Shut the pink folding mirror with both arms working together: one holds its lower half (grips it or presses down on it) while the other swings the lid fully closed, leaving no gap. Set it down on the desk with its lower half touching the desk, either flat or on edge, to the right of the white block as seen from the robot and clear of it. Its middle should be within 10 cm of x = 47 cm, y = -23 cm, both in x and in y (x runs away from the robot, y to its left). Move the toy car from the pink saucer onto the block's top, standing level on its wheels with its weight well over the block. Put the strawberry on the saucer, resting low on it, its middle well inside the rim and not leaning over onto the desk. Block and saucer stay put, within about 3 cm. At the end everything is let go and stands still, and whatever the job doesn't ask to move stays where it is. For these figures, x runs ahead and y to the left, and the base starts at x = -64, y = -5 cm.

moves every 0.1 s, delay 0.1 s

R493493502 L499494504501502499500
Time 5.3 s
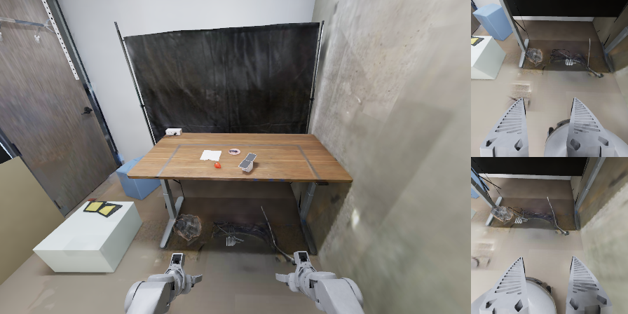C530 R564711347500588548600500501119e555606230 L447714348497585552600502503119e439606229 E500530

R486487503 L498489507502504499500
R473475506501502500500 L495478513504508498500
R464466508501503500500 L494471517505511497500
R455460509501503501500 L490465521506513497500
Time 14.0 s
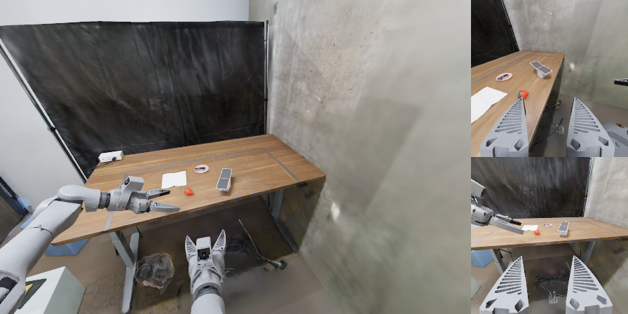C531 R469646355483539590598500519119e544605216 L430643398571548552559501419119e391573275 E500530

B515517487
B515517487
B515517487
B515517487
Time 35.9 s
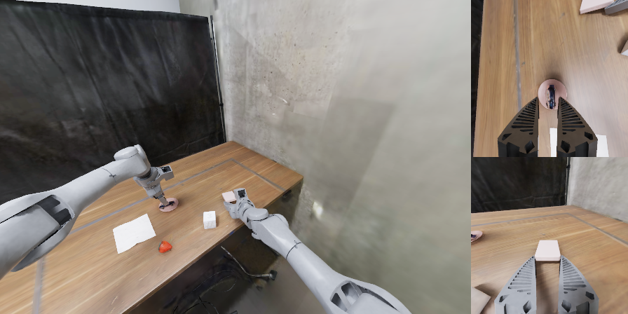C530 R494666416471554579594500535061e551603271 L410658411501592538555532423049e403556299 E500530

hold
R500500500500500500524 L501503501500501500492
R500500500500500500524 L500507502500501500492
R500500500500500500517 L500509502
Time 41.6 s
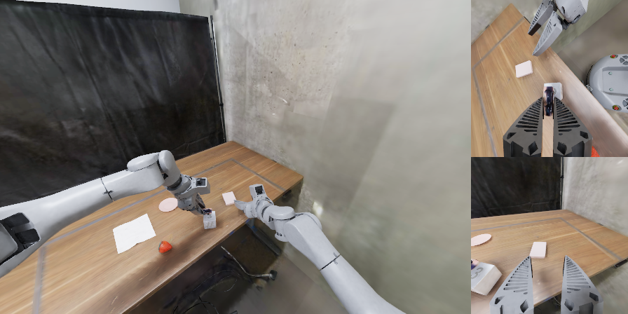C530 R509651404470553579594500535082e565609259 L464650385526591533510531406024e395555291 E500530

hold
L502501500
L506502500
L508503500
L508503501
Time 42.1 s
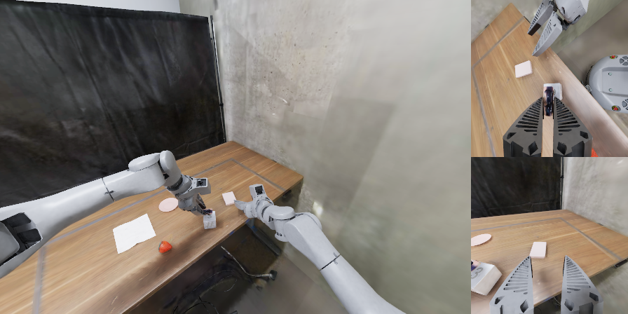C530 R509651404470553579594500535082e565609259 L465650384526591532511530405024e396555292 E500530

L506502502501499500500
L505502503
L504502502
L505503501
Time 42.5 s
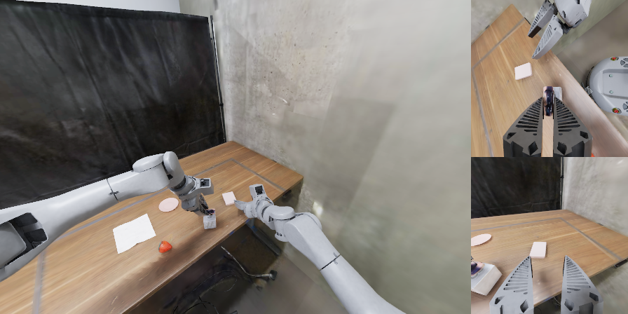C530 R509651404470553579594500535082e565609259 L468650385526591533512531406024e397556293 E500530

L502503501
L501503501
L500504502e501497503
L500505501e501497503
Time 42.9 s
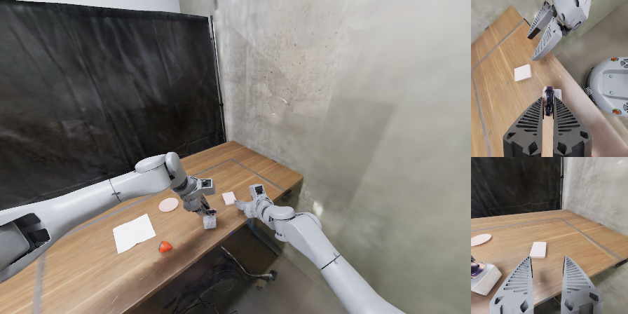C530 R509651404470553579594500535082e565609259 L469651385526591533512531406024e398557293 E500530

L500502502
L500502502
L501504500
L502503500
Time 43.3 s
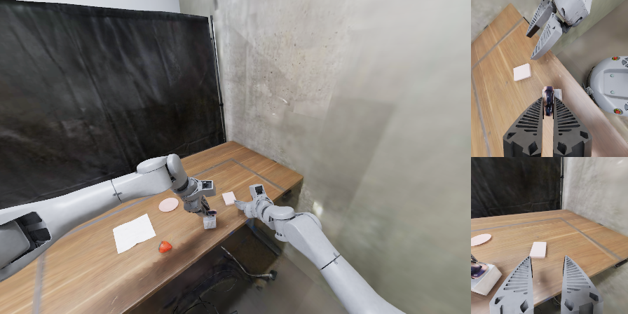C530 R509651404470553579594500535082e565609259 L469652385526591533512531406024e398556294 E500530

L501504500
L501504500500499500500
L502504500
L502505499
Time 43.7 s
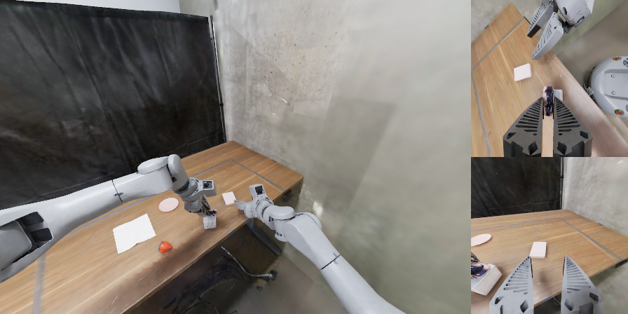C530 R509651404470553579594500535082e565609259 L470653386526590534512532406024e398557294 E500530

L502505499
L501506499
L501505499
L501504499
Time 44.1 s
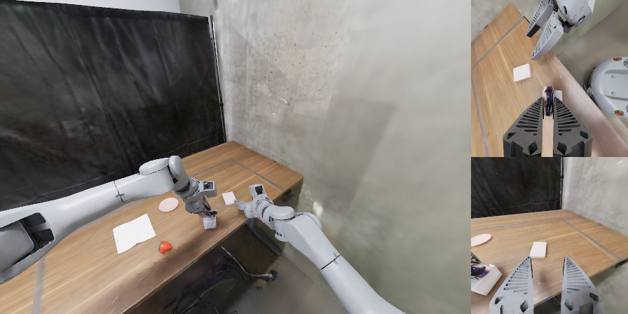C530 R509651404470553579594500535082e565609259 L470654386526590534513532406024e399557294 E500530

L500503499
L500502499
L500502499
L500502500
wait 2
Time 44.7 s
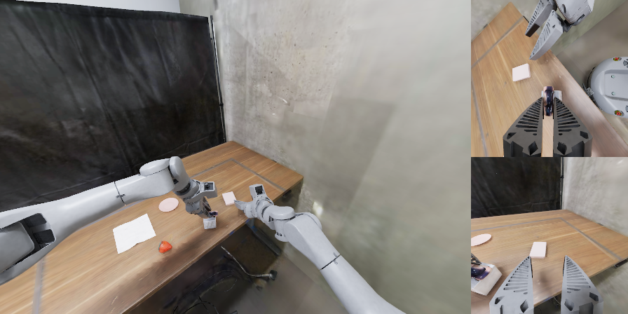C530 R509651404470553579594500535082e565609259 L470654385526591534513531406024e399558294 E500530

hold
hold
L500500500500500500521
L500500500500500500521
L500500500500500500514
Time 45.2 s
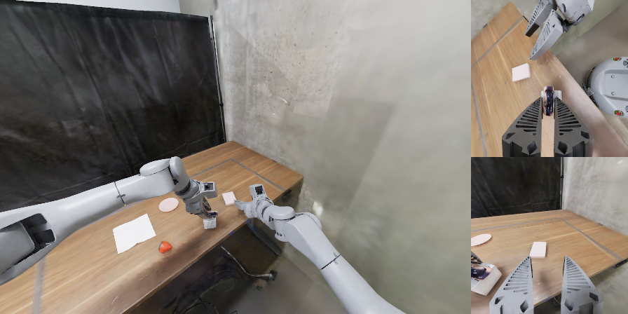C530 R509651404470553579594500535082e565609259 L470655385526591534513531406035e399558294 E500530

hold
hold
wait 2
L498491498
L497482496
